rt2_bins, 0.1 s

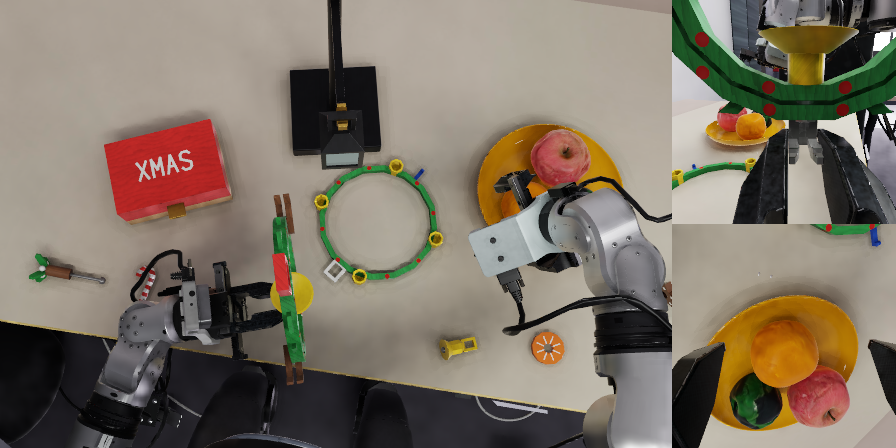R 352 -188 108, 20 21 -96, 77 57 29, 81. L 209 47 137, 32 -91 26, -95 -33 1, 16. Camera 136 -17 828, 23 5 -97, 19 -98 0

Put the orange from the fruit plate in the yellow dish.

0 129 126 127 125 127 128 0 128 128 128 128 128 128 255
